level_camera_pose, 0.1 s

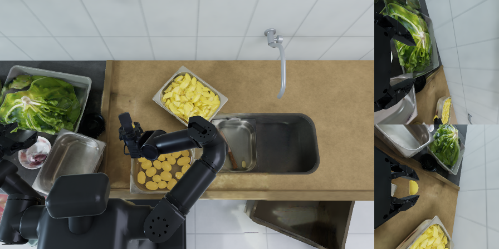R -292 1190 315, -30 79 54, 93 11 35, 52. L -742 1129 297, 32 57 76, 91 4 -41, 103. Camera 1548, 0 96 26, 100 0 0
R427798329470579554593511535052 L315782324532557576591504459103

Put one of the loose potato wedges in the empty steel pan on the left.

R419797324463578551587511547048
